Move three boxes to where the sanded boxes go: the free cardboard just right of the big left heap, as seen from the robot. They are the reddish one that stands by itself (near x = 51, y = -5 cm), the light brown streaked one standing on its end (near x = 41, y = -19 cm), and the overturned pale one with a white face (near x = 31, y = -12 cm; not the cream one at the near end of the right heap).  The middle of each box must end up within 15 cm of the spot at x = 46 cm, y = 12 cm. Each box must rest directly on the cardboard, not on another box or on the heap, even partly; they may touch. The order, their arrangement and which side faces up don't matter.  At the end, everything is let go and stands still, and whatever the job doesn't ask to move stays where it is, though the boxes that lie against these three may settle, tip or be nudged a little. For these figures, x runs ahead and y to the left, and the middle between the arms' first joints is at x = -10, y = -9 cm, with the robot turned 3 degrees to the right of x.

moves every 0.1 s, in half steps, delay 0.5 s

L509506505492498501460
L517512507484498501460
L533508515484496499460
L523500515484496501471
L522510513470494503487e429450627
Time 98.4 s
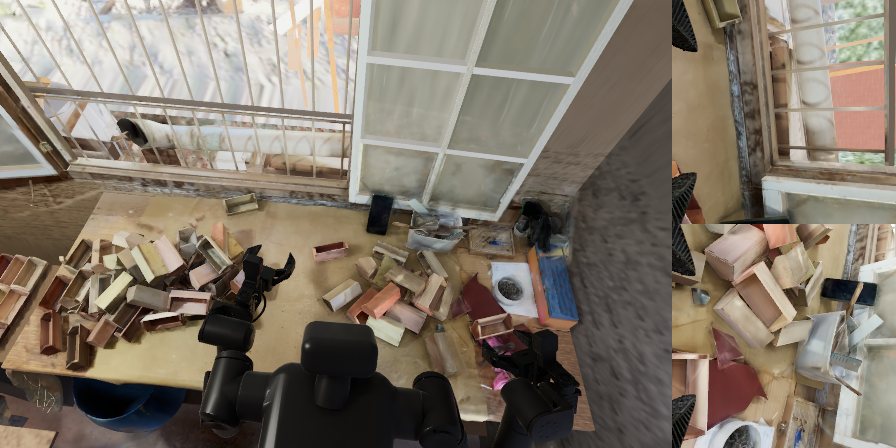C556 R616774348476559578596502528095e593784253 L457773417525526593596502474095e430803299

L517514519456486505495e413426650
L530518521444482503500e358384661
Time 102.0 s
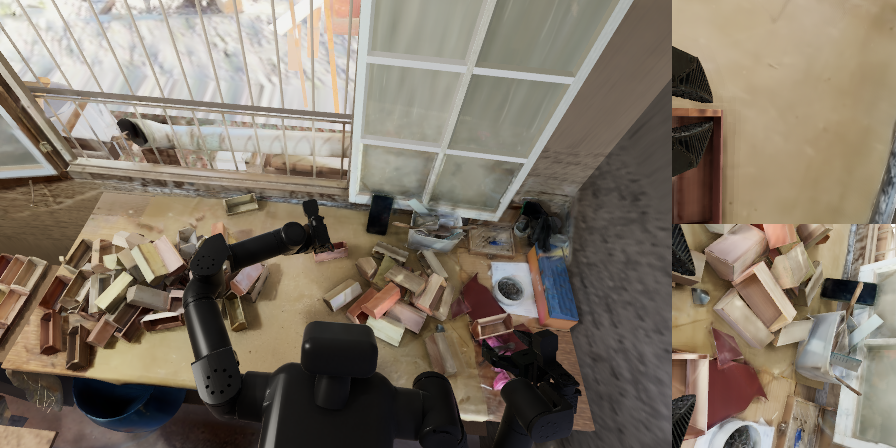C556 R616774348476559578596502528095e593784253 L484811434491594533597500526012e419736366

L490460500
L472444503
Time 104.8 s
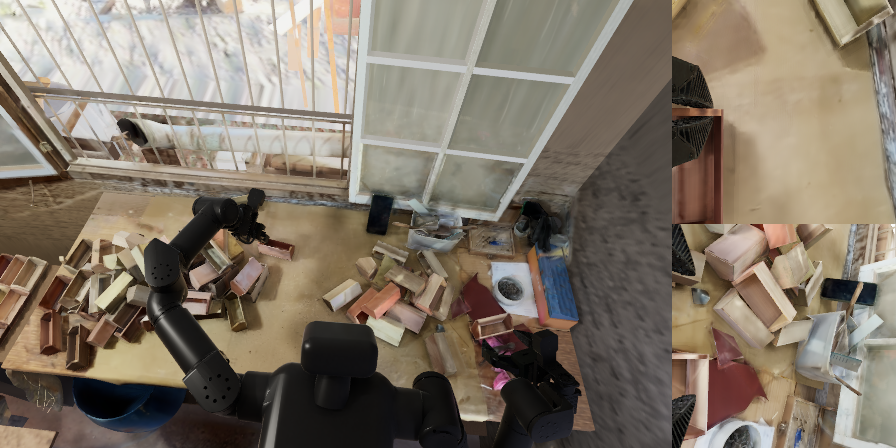C556 R616774348476559578596502528095e593784253 L436810443509594533597500474007e398726356

L498504498
hold
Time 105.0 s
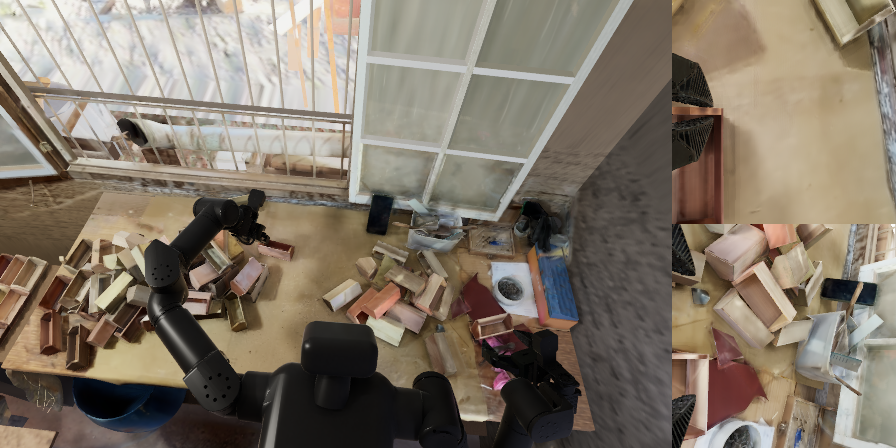C556 R616774348476559578596502528095e593784253 L436810443509594533596500473018e398727356

hold
hold
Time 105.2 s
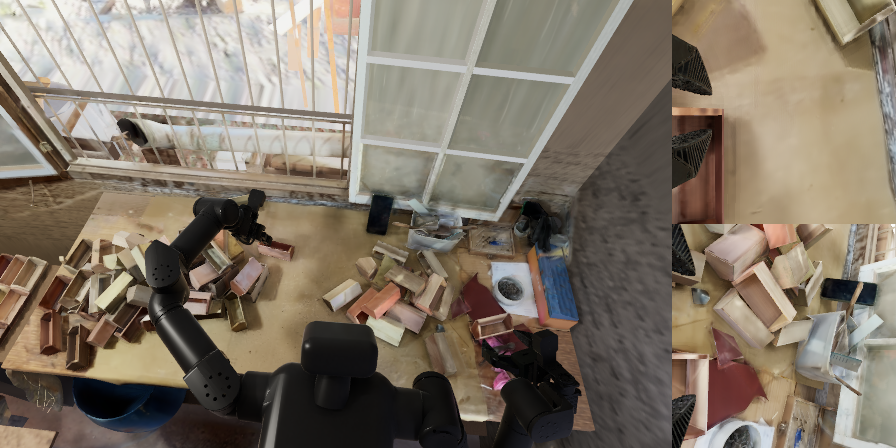C556 R616774348476559578596502528095e593784253 L436811443509594533596500473032e399728356

hold
L497482492
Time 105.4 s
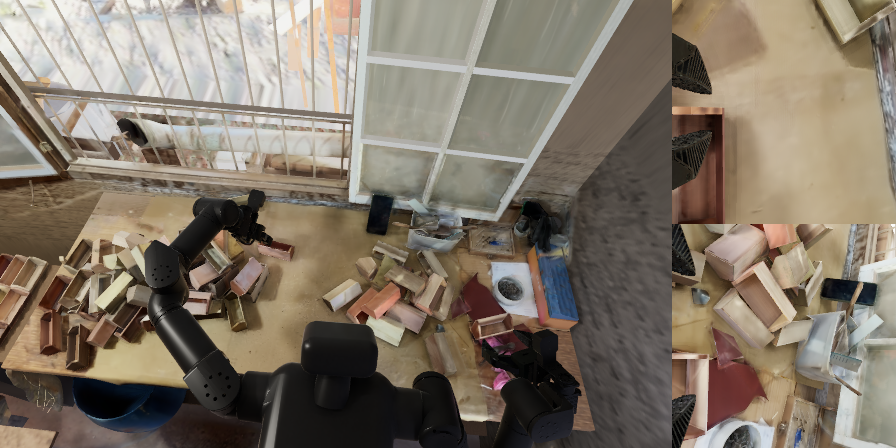C556 R616774348476559578596502528095e593784253 L436811442509594533596500473033e398728356

L496462487
L502434477
L509416468502504498500
L538432447501514496540
L566454433501522494540
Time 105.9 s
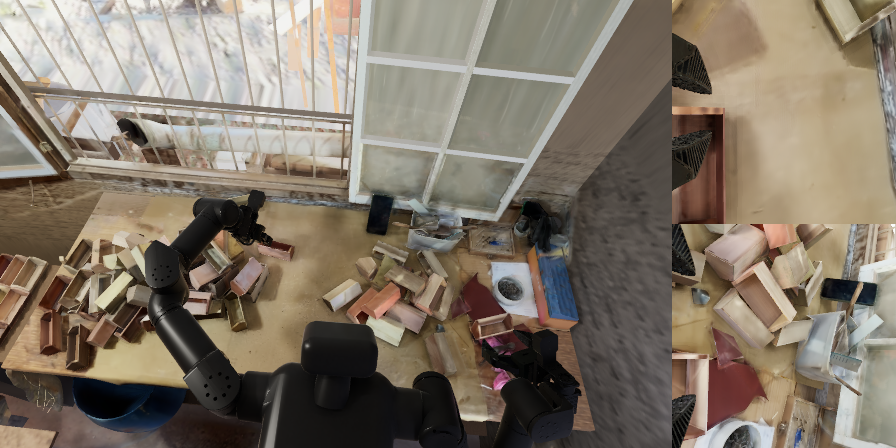C556 R616774348476559578596502528095e593784253 L436811442509594533596500473033e398728356

L588478419501530492540
L592486416500530490534
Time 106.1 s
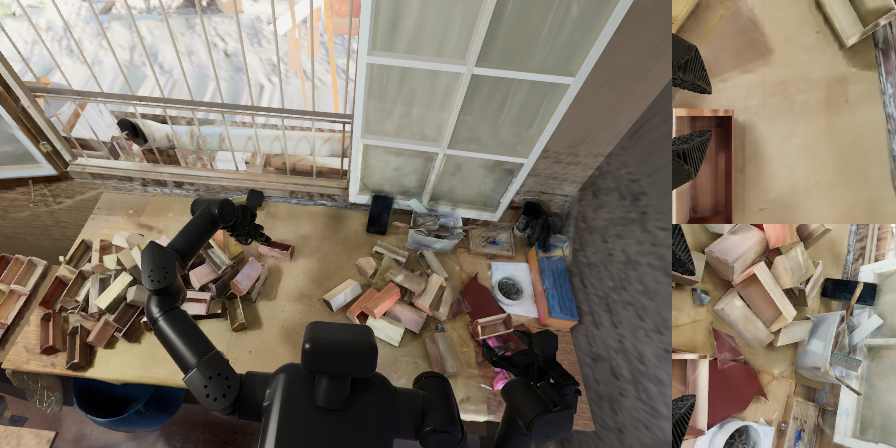C556 R616774348476559578596502528095e593784253 L435807440509594532596500473033e397726355

L595496414498530490522
L593504414499530492513
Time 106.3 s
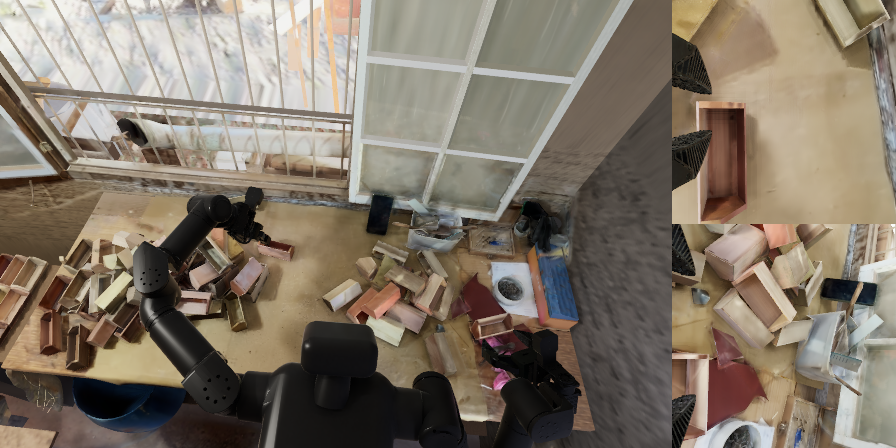C556 R616774348476559578596502528095e593784253 L437799435511594532596499471038e394724352

L595508412498530490505
L595510412498530490500e503526504
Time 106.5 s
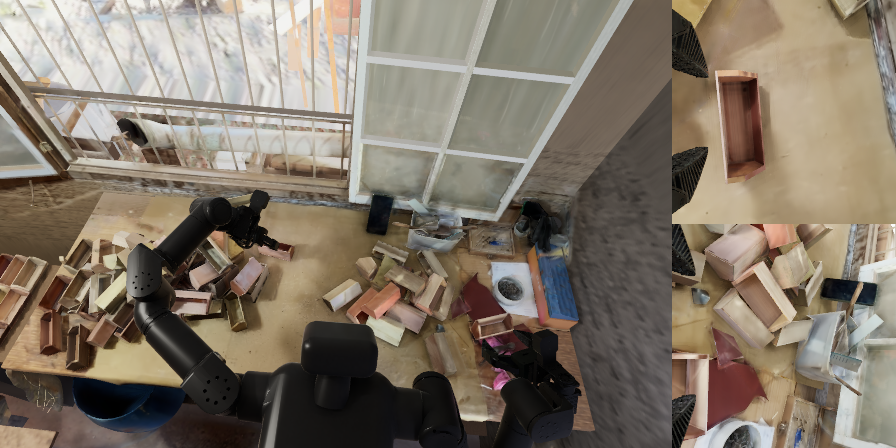C556 R616774348476559578596502528095e593784253 L445796428516594531593497463067e391723350

L593514412499530492500e508528509
L597516409496532490500
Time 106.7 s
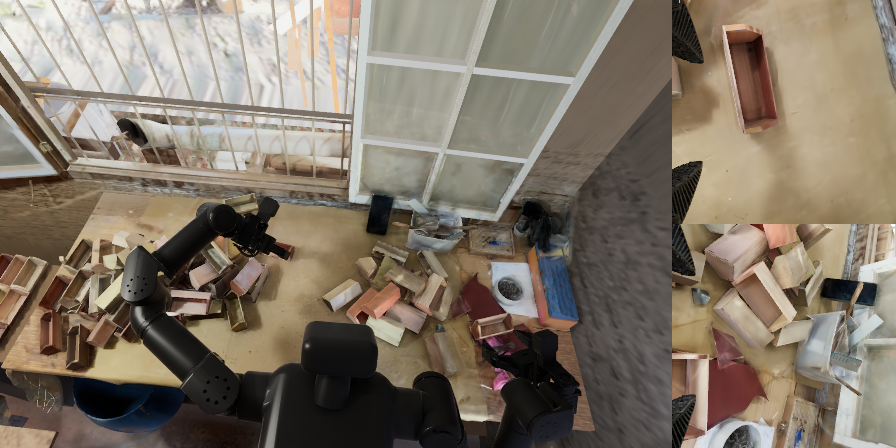C556 R616774348476559578596502528095e593784253 L454795419522593529588493453086e389724348

L584514419497528492500
L572512432499524494500
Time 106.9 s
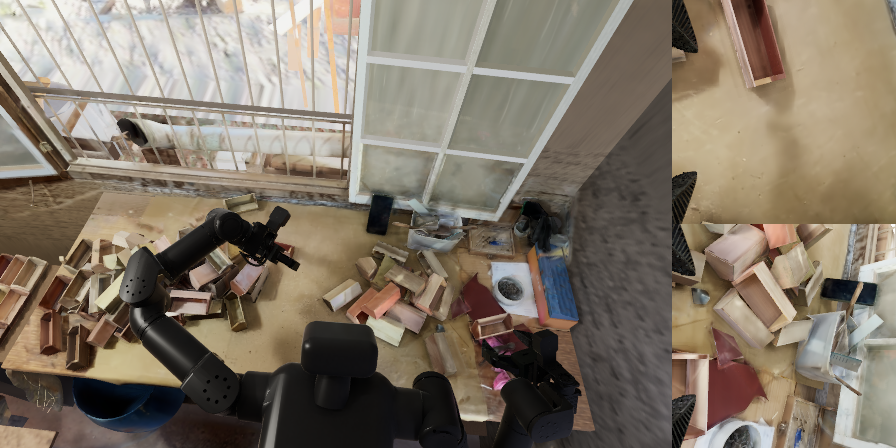C556 R616774348476559578596502528095e593784253 L464795411528592526582491444095e389725348

L553510451499518494500
L538508461499512496500
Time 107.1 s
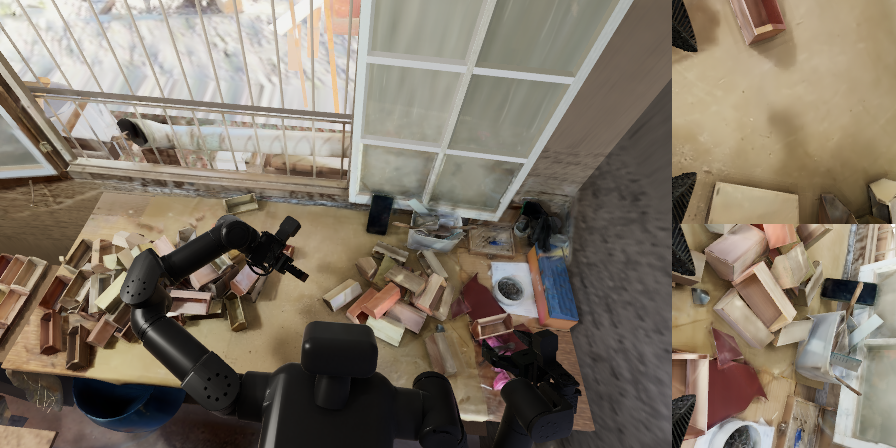C556 R616774348476559578596502528095e593784253 L473796402534591523576488436095e389727348

L519504481
L509502490
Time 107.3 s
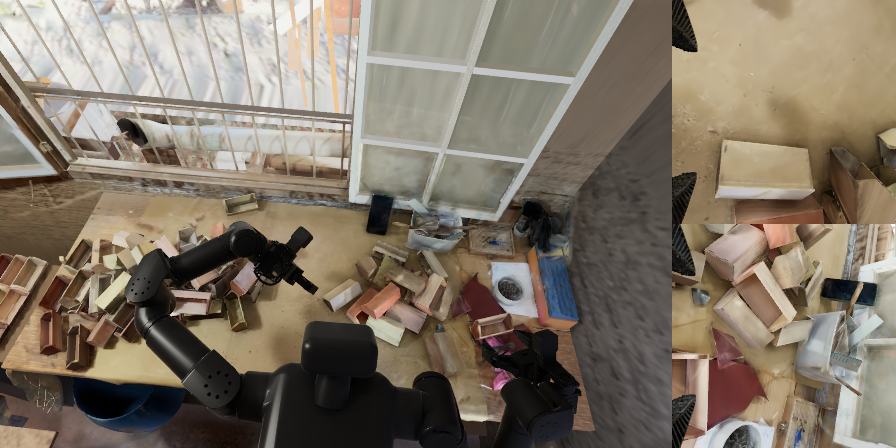C556 R616774348476559578596502528095e593784253 L483797394539591518568485428095e391729350

hold
hold
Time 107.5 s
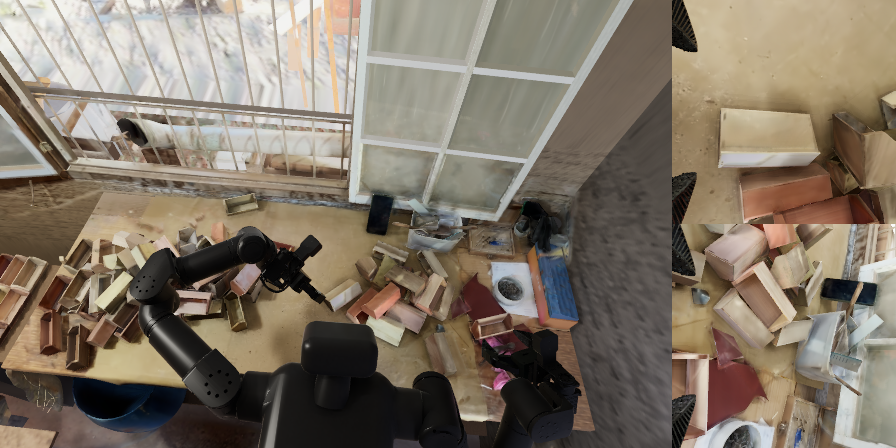C556 R616774348476559578596502528095e593784253 L489799388542590515562483423095e392730351

L510516498
L518534497
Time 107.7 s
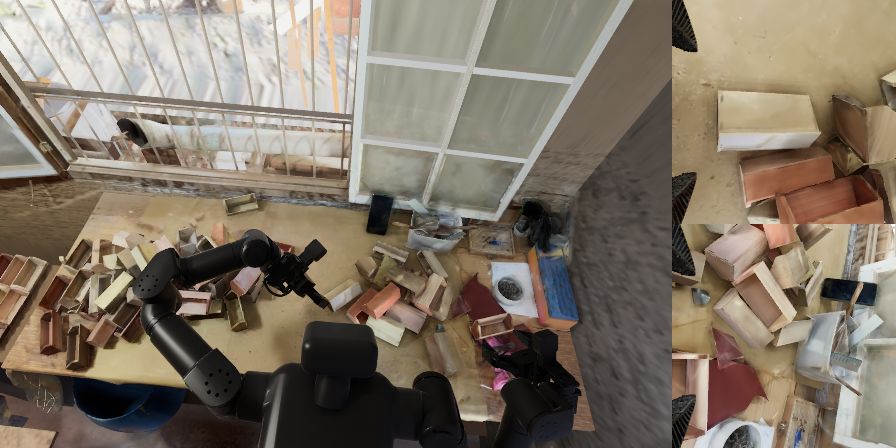C556 R616774348476559578596502528095e593784253 L492799385543589513560483422095e393731352

L526552496
L532562497498502498500
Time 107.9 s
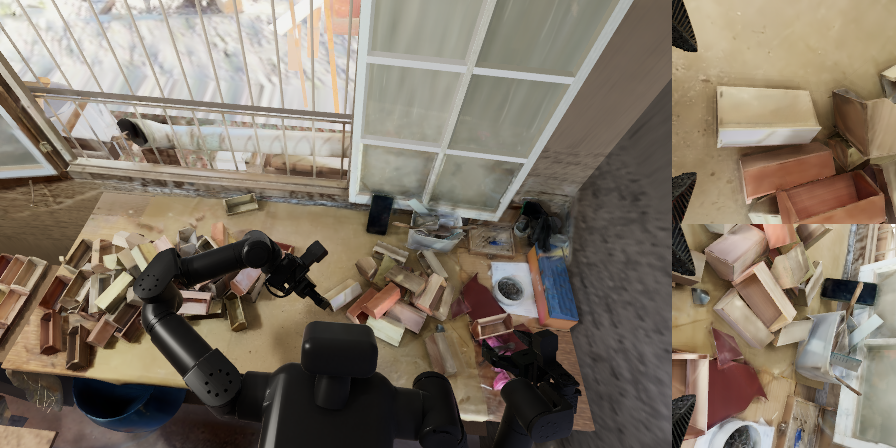C556 R616774348476559578596502528095e593784253 L493799384543589513559483421095e393731352

L532564497
L526562500
L520548501
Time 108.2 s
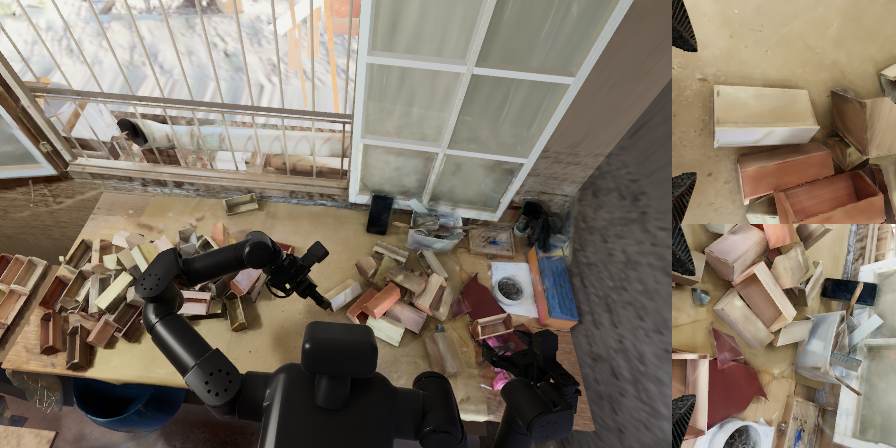C556 R616774348476559578596502528095e593784253 L494801385543589514559483421095e394732353

L514536500
L508518501498500500460
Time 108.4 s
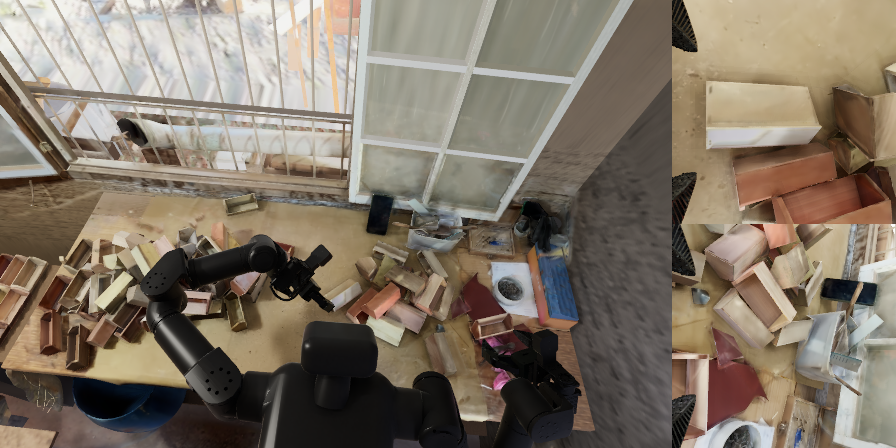C556 R616774348476559578596502528095e593784253 L497806385544589514559483421095e396735354

L502506498498500500460
L500502500500500500460
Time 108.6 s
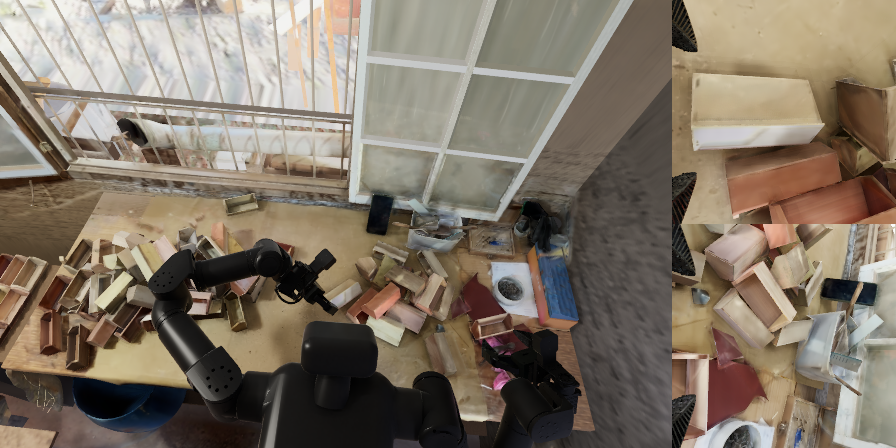C556 R616774348476559578596502528095e593784253 L500812385544589513558483421095e398738355

L500500498500500500460
L500502498500500500460
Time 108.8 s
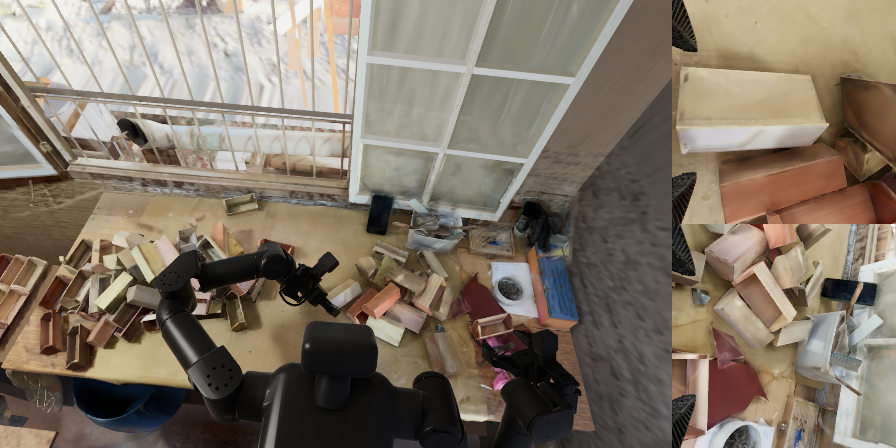C556 R616774348476559578596502528095e593784253 L502817386544589513558482421095e400740356

L500502498500500500460
L500500498500500500460
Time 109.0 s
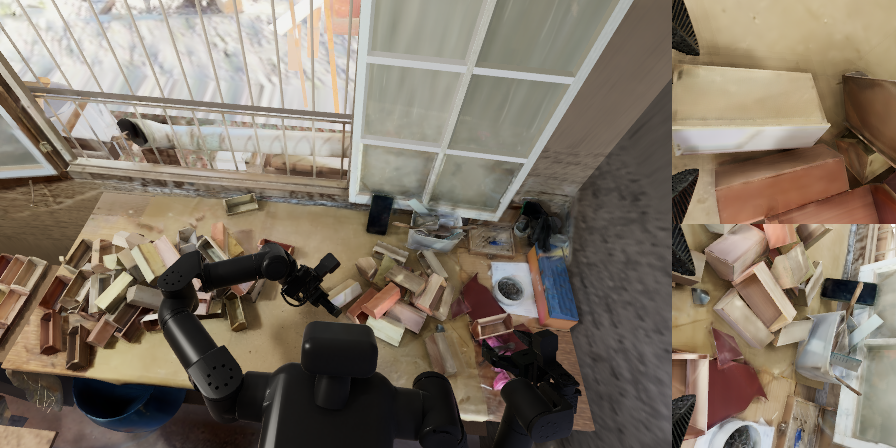C556 R616774348476559578596502528095e593784253 L503818386544589512558482421083e401741357

L494480501
L488460504
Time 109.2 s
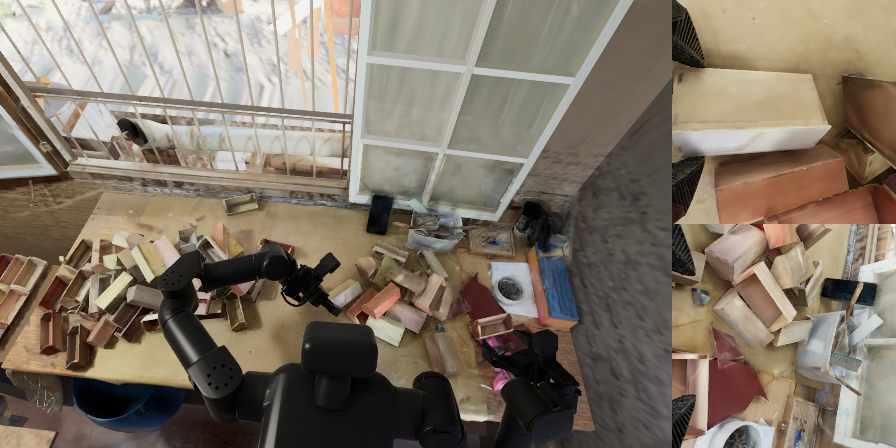C556 R616774348476559578596502528095e593784253 L503818386544589513558482421074e401741357

L475442520
L464438528e480478489
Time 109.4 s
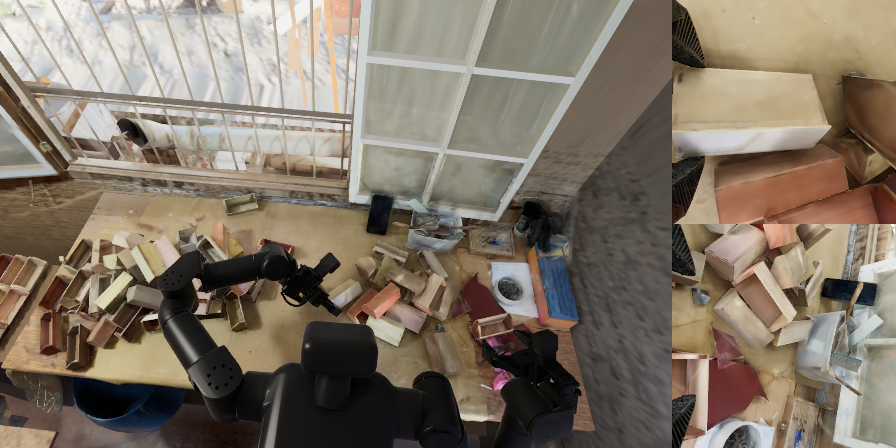C556 R616774348476559578596502528095e593784253 L503818386544589513558482421074e401741357

L477460522e489490492
L496482513
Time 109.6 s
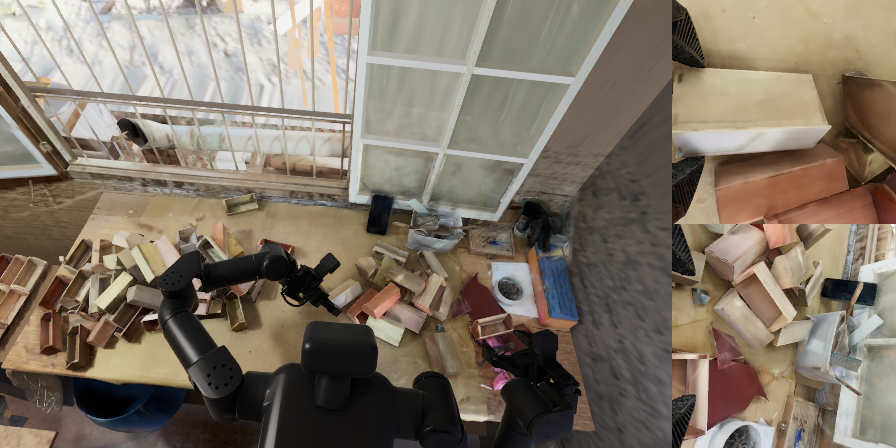C556 R616774348476559578596502528095e593784253 L503818385544589512558482421074e401741356

hold
hold
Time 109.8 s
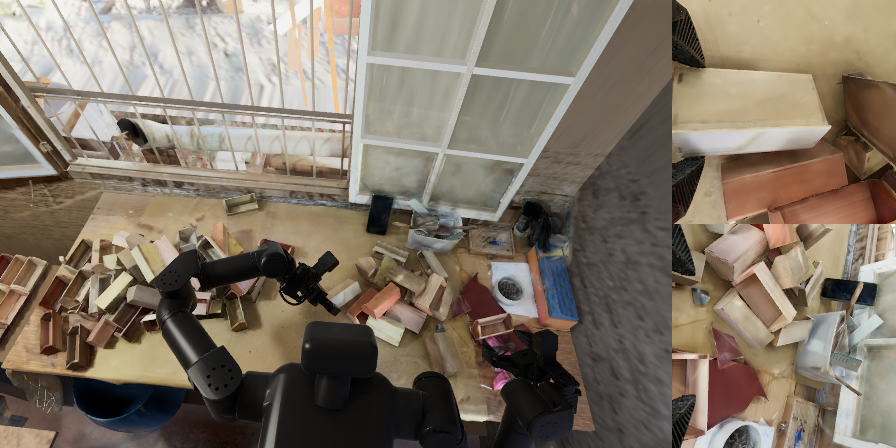C556 R616774348476559578596502528095e593784253 L502816385544589511558481421074e400740356

hold
hold
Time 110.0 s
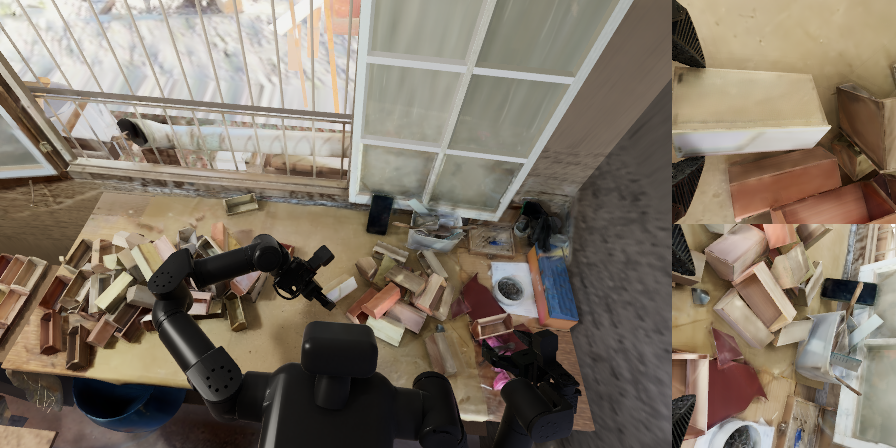C556 R616774348476559578596502528095e593784253 L498809387544589512558482421074e398737355

hold
hold
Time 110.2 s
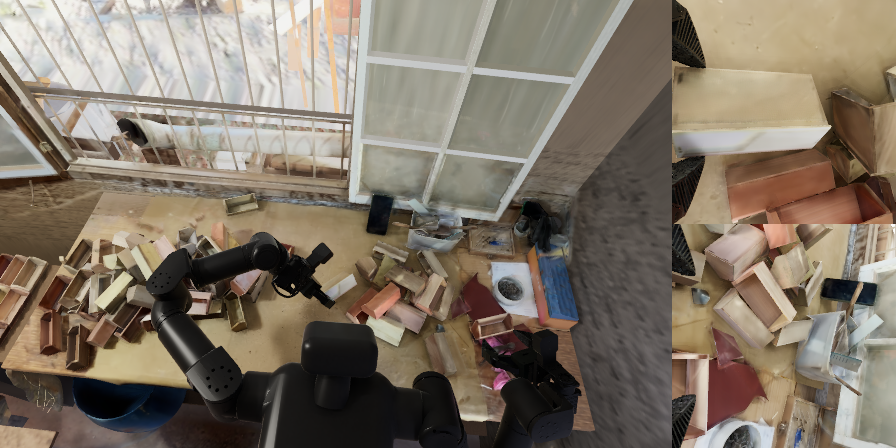C556 R616774348476559578596502528095e593784253 L497808388544589512558482421074e397737355

hold
L483498509500490500490
L466498518500480500490
L442502528500468500490
L430504530498462500490
L420508533498458502490
L420508533500458502490
L431522525500464500490
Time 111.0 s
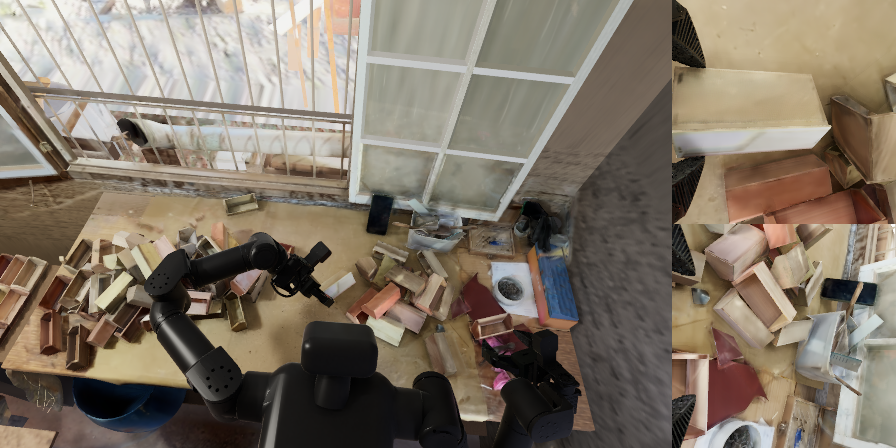C556 R616774348476559578596502528095e593784253 L495807390544589515562482424074e396737353

L442536520498470500490
L463548508498482502490
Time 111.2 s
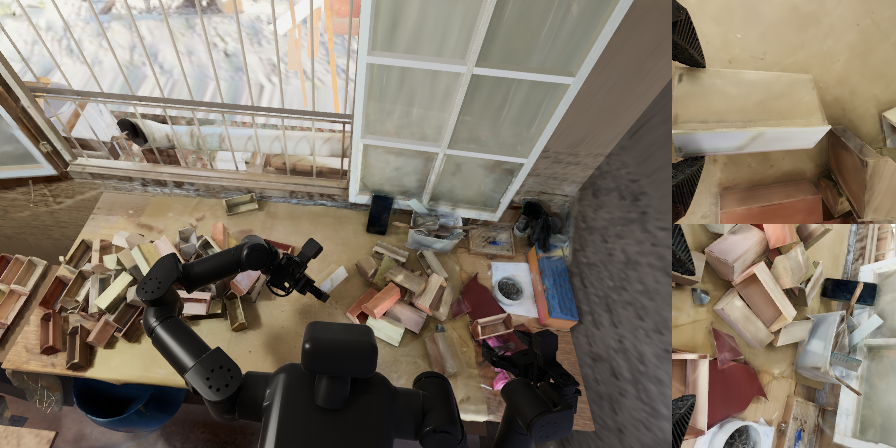C556 R616774348476559578596502528095e593784253 L489807393542589520571482432074e392736350

L480552501498490502490
L495542495
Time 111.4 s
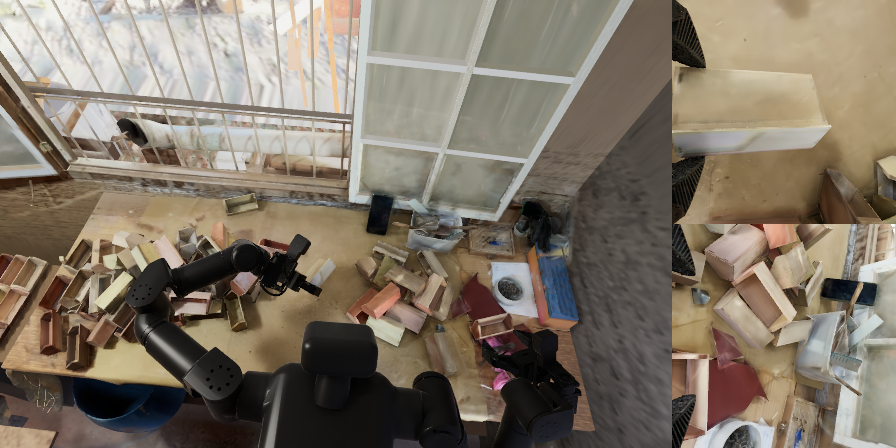C556 R616774348476559578596502528095e593784253 L481807397538589527581482444074e387736345

L497528494
L500514498500500500521e499516496
